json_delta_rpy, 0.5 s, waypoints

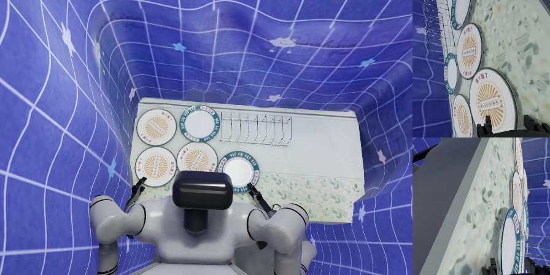R 156 -207 37, 74 46 -48, 41 26 88, 52. L 158 242 38, 76 -37 -53, -48 24 -84, 59. Camera -46 -24 1292, 32 1 -95, 4 -100 0

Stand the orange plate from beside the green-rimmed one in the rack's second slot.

{"right": {"position": {"x": 0.0, "y": 0.0, "z": -0.1}, "grip": 0.79}, "left": {"position": {"x": 4.2, "y": -2.1, "z": -0.5}, "rotation": {"roll": -0.4, "pitch": -0.7, "yaw": 0.1}, "grip": 0.90}}
